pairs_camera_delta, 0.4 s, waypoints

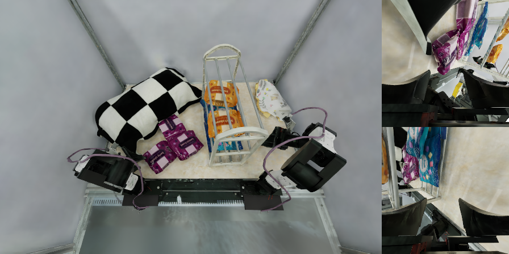R 386 82 784, -62 -14 77, 76 15 63, 90. L -263 183 787, 61 -24 76, 46 -67 -58, 90. Camera 856, -4 -49 -87

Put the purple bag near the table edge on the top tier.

R: position x=+20 y=-39 z=-16 rotation rx=+21.0 ry=-1.3 rz=-8.1 grip=+1 | L: position x=+1 y=+0 z=+0 rotation rx=+0.1 ry=+0.0 rz=+0.0 grip=+1
